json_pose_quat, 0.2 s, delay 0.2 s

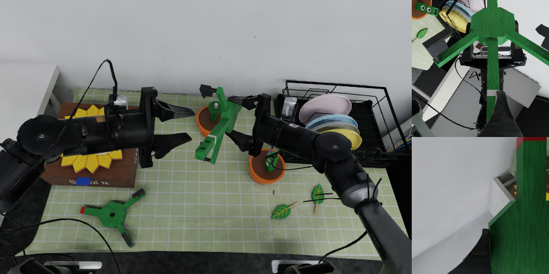R 335 -108 386, 59 71 -37, -54 1 -84, 76. L 251 1 478, 32 -90 -31, 54 -9 84, 44. Camera 5 -2 893, 47 -7 -88, -1 -100 8
{"right": {"position": [0.335, -0.108, 0.386], "rotation": [0.556, -0.701, 0.441, -0.073], "gripper": 0.076}, "left": {"position": [0.251, 0.001, 0.478], "rotation": [0.588, 0.738, 0.330, -0.043], "gripper": 0.044}}

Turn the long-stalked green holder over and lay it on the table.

{"right": {"position": [0.334, -0.103, 0.413], "rotation": [0.582, -0.672, 0.452, -0.068], "gripper": 0.062}, "left": {"rotation": [0.588, 0.737, 0.329, -0.042]}}
